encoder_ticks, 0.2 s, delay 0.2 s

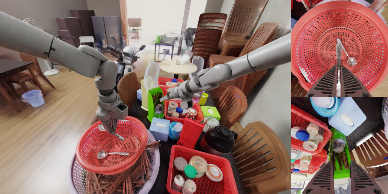R joints 70 -35 -152 -98 -51 3 4, 686 -102 272, 57 39 -73, -46 88 11, 53. L joints -76 42 140 -119 -28 27 -58, 435 198 250, -3 7 -100, -86 51 6, 7. Base. Camera 53 25 746, 81 1 -58, 1 -100 1
2846,1651,317,927,1465,2077,2096,53,1186,2530,3645,693,1724,2350,1390,7,0,0,2048

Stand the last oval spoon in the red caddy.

2861,1622,341,931,1580,2147,2091,55,1146,2518,3673,634,1839,2269,1411,0,0,0,2048
